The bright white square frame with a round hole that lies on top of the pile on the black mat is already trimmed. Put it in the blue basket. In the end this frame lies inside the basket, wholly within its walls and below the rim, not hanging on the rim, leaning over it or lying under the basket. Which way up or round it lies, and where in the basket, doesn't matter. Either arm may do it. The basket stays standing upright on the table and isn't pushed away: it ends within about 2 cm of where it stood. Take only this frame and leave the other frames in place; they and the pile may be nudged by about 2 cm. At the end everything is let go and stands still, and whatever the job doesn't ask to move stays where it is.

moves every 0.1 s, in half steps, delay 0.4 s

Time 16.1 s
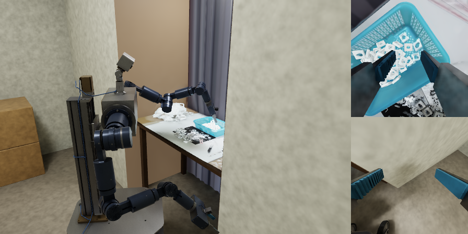C520 R554743516571570504505500400092e434697488 L582687738540591507503507400043e488642739 E500536

hold
hold
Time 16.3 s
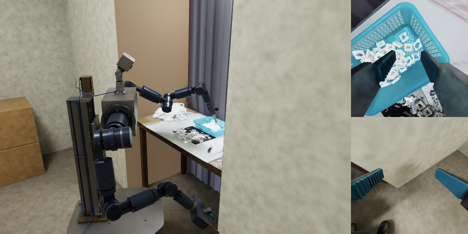C520 R554743516571570504505500400092e434697488 L582687738540591507503507400043e488642739 E500536

hold
hold
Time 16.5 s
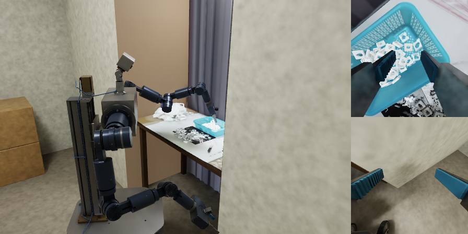C520 R554743516571570504505500400092e434697488 L582687738540591507503507400043e488642739 E500536

done
